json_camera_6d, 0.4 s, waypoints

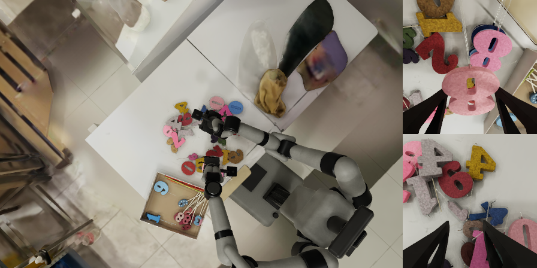R 5 -65 1308, -49 -15 86, 39 -92 6, 47. L 41 157 1250, -3 5 100, -7 100 -5, 64. Camera 1366, 0 -6 -100
{"right": {"position": [0.005, -0.065, 1.308], "rotation": [-0.780, -0.363, -0.510, 0.387, -0.920, 0.064], "gripper": 0.047}, "left": {"position": [0.041, 0.157, 1.250], "rotation": [0.997, 0.075, 0.025, -0.074, 0.996, -0.048], "gripper": 0.064}}

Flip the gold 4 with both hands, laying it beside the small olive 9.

{"right": {"position": [0.006, -0.064, 1.307], "rotation": [-0.780, -0.367, -0.507, 0.384, -0.920, 0.074], "gripper": 0.048}, "left": {"position": [0.056, 0.176, 1.251], "rotation": [0.975, 0.224, 0.002, -0.223, 0.972, -0.069], "gripper": 0.024}}
